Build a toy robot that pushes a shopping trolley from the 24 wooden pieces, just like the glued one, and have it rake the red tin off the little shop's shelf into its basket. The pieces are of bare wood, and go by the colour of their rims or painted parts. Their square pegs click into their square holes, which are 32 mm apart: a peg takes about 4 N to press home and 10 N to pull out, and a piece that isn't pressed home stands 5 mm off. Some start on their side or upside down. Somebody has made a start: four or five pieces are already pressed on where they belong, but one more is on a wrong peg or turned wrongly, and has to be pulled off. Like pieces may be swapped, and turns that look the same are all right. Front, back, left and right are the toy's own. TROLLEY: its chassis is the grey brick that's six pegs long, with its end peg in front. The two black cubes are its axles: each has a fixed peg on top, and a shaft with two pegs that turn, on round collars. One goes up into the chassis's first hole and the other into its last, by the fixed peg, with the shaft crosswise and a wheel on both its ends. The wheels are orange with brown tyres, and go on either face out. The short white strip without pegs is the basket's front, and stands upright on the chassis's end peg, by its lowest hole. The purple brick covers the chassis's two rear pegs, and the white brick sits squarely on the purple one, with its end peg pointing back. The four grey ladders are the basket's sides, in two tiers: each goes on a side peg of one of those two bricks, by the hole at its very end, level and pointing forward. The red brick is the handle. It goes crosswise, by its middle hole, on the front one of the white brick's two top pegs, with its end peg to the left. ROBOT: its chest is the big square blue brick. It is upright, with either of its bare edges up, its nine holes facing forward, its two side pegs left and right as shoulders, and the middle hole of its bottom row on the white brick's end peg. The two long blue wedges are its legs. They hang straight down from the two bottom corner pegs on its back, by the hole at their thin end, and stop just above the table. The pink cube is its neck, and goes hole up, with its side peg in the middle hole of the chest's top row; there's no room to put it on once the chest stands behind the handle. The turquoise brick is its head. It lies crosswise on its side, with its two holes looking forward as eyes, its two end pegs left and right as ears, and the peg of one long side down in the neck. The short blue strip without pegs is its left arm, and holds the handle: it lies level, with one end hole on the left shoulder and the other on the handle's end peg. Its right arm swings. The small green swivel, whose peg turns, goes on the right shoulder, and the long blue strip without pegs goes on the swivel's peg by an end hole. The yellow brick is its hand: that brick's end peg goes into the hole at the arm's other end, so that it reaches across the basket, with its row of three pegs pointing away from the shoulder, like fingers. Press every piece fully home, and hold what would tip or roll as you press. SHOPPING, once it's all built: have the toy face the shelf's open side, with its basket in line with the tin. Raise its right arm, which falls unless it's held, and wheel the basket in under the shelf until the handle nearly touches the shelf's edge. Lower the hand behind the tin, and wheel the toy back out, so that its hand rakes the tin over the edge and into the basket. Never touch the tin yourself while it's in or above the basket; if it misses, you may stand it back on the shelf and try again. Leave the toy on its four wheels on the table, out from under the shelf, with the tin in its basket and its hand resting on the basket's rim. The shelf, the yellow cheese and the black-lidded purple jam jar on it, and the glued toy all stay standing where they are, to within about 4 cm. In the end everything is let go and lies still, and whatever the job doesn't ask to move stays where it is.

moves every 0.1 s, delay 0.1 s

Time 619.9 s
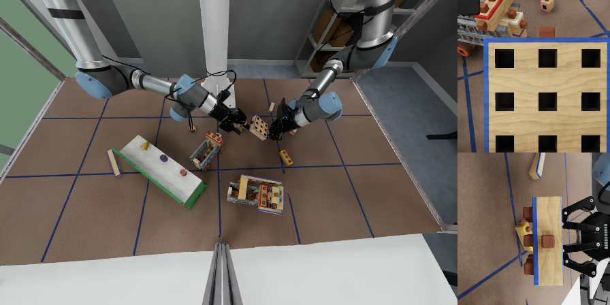C565 R526636341580555474555417493058 L557658349446584506526510596032

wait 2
R502501506
R505503511
R507504516
R509506521
R508505520
R508506521499500499500
R509506521
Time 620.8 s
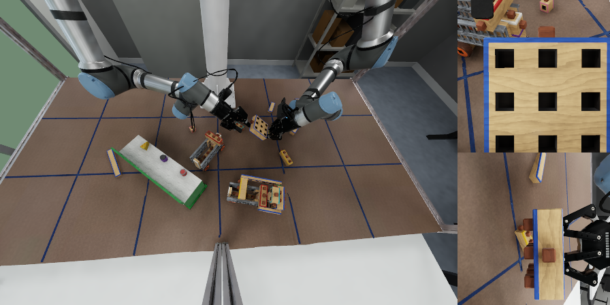C565 R528637345580555474555417494058 L557658349446584506526510596032

R509506522
R510505523
R510505524
R509505524
R508505521
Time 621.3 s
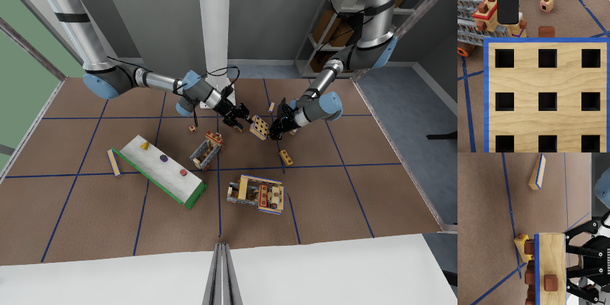C565 R531639352580554473554416494058 L558658349446584506526510596032

R509506517
R511507513
R512508510500500499500
R513508508
R513508507
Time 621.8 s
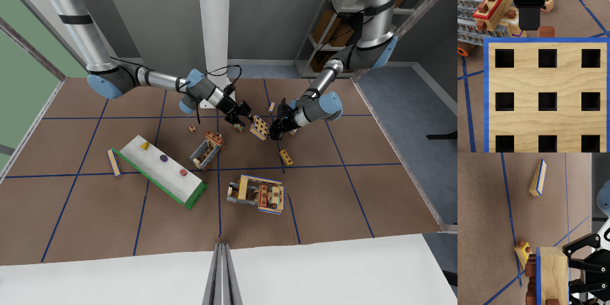C565 R534641356580554473554416494058 L558658349446584506526510596032

R512507506
R511506505
R510506504
R509505502
R508505501
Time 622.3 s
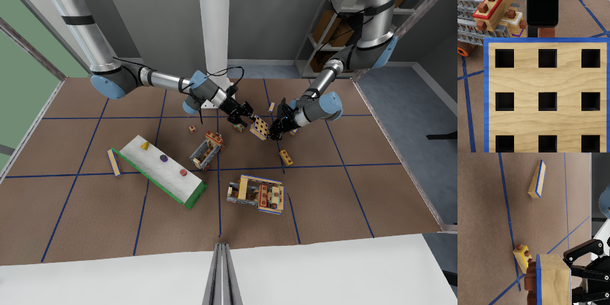C565 R537642357580553473554416494058 L558658349446584506526510596032

R508505500
R507505500
R507504500
R507504500
R506503501
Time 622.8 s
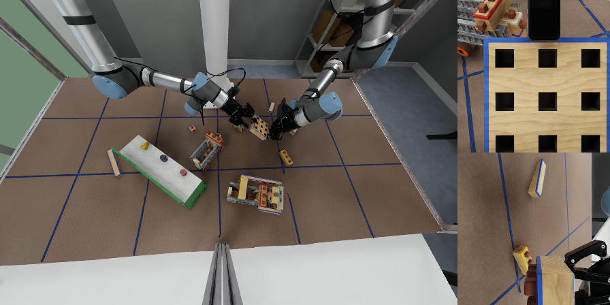C565 R539644356580553473554416494058 L558658349446584506526510596031

R506503501
R505502501
R504502501
R504502501
R504502501
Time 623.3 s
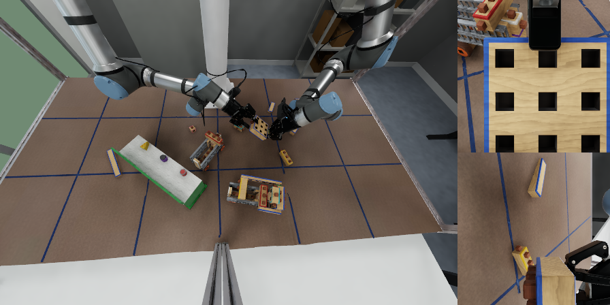C565 R540644356580553473554416494058 L558658349446584506526510596031

R504503501
R505503501
R505503501
R505502501
R505502500
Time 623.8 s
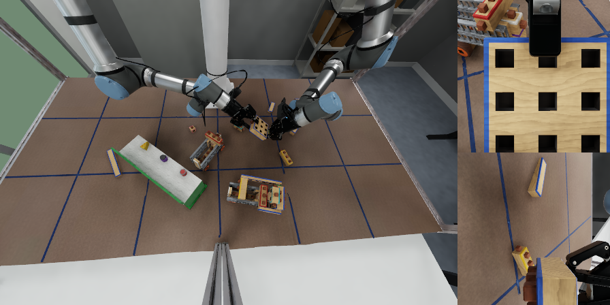C565 R541645355580553473554416494058 L558658349446584506526510596031

R505502500
R504502501
R503501501
R502501501500500500460
R502501502500500500460
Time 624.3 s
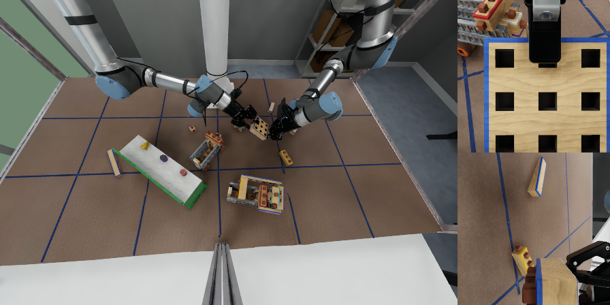C565 R541646355580553473554416494058 L558658349446584506526510596031

R501500502500500500460
hold
R500500501500500500460
R500500501500500500460
R500500501500500500460
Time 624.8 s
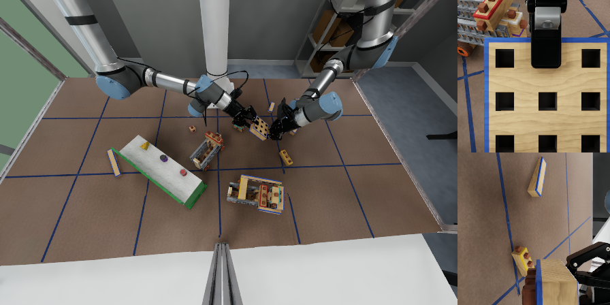C565 R542646355580553473554416494044 L558658349446584506526510596031

R500500501500500500460
hold
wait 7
L499500500501500501514
L499500500501500501510
L499500500501500501510
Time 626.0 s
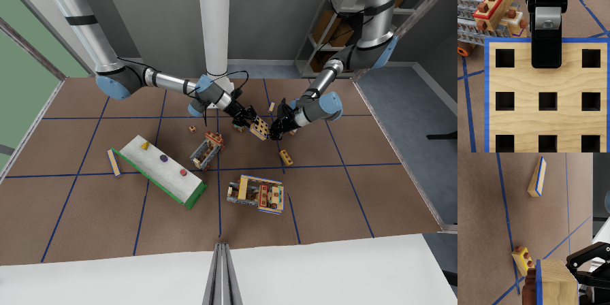C565 R542646355580553473554416494044 L558659349446584506526510596031

L500500500501500500510
L500500500500500500507
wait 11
L504493500
L509486500
L518474499501499499500
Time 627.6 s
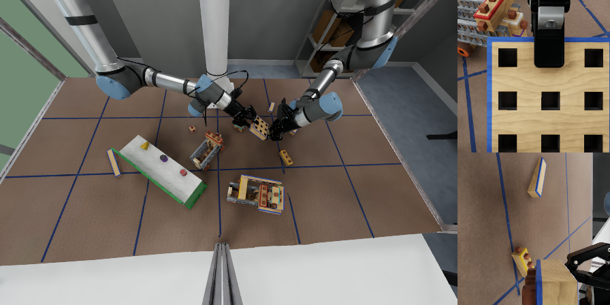C565 R542646356580553473554416494044 L558658348446584506525510596041

L525465499502497498500
L527468502503494496500
L527475504503492494500
L525482507504490493500
L524488508504489492500
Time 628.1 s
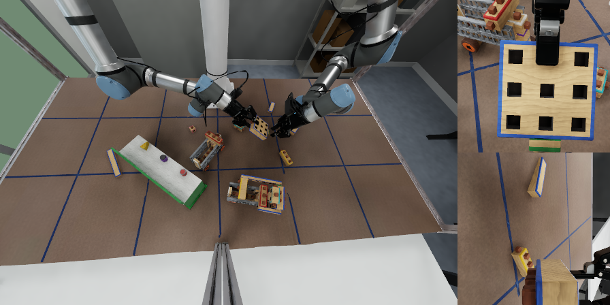C565 R542646356580553473554416494044 L565650349449586505521507598041

L518492506503491493500
L518496507503490493505
L518499509503490493505
L520502510503490493505
L521503511504489492505
